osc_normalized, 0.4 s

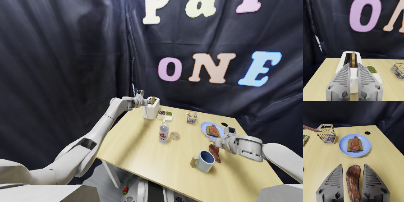R 290 -460 71, 59 -28 -76, -43 -90 0, 84. L 626 52 233, 83 -37 -42, -37 -93 9, 30. Base. Camera -119 25 660, 87 0 -50, 0 -100 0

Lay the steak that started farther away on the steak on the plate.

[-0.140, 0.078, -0.012, 0.002, 0.000, -0.007, -0.42, 0.000, 0.000, 0.000, 0.000, 0.000, 0.000, 0.48, 0.000, 0.000, 0.000]
